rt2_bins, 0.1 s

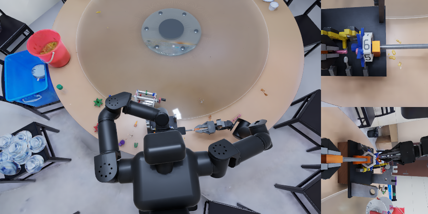R 219 -253 112, -1 97 -25, 100 1 0, 14. L 203 -16 144, 12 0 -99, -99 -1 -12, 6. Camera 10 4 1258, 33 -1 -94, -9 -100 -2

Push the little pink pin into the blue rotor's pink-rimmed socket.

0 128 128 128 128 128 128 255 128 125 128 127 128 126 255
